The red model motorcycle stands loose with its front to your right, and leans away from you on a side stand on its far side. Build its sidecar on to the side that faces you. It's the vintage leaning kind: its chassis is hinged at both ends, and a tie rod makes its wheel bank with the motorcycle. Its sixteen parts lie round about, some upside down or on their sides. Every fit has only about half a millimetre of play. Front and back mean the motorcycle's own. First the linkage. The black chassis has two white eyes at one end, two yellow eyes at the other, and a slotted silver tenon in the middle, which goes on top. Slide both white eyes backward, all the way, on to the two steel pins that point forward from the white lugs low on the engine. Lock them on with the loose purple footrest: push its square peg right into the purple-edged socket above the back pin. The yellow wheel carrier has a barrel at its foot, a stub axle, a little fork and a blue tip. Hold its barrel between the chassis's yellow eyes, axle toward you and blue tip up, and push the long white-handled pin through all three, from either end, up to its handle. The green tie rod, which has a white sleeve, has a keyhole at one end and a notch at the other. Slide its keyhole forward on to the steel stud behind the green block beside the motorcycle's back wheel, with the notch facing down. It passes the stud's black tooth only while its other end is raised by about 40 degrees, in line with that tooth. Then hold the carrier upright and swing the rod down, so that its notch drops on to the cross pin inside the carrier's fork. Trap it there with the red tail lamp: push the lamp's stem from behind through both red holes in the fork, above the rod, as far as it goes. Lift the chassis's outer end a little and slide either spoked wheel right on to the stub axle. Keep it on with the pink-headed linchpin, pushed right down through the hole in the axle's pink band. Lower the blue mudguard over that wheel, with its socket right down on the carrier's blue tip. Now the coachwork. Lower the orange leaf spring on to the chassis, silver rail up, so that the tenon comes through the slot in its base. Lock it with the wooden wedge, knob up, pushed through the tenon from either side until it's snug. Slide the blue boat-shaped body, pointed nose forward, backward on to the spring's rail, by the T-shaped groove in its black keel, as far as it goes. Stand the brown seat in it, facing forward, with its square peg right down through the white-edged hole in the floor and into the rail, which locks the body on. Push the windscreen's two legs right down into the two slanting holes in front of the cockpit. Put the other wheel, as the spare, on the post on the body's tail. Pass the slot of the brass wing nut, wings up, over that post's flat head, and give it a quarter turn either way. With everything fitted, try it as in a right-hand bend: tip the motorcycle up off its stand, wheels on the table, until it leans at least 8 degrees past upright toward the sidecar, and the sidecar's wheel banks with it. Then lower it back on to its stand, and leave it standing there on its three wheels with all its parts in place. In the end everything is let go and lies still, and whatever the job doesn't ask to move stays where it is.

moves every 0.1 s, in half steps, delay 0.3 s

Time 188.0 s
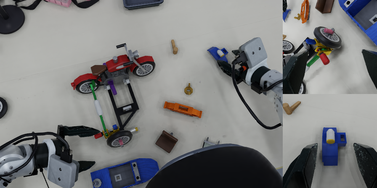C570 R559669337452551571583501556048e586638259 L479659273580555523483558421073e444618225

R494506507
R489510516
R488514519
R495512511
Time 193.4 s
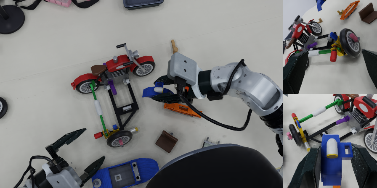C570 R508649303416554503511512599034e579633275 L479656275571520567550552431073e446620212

R438504444493472502490
R445510448494470500490
R451514454494472498490
R459512463496474499490
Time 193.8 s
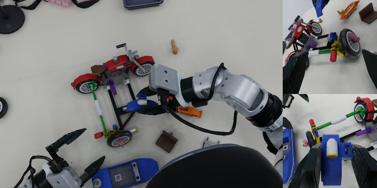C570 R499649295415552490497514599034e573634278 L479656275571520567550552431073e446620212

R471510472496482499490
R477510479498482501490
R479510481498482501490
R479508485498482501490
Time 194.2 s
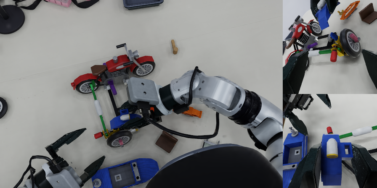C570 R491650287419552475481517597034e567634281 L479656276571520568551552431073e446620212

R483508487498484501490
R488506490498488501490
R490508493499490502490
R491508495499492502490
